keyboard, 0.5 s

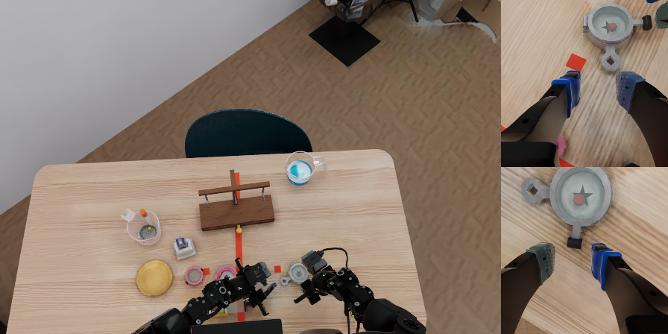R 151 1257 247, -29 95 15, 83 17 54, 34. L 38 1249 263, 70 61 38, 47 1 -88, 33. Camera 1299, -1 90 44, 100 1 0

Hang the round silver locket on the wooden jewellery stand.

R> a5 r6 w11 k2 q12 l7 z13 L> a64 r14 w4
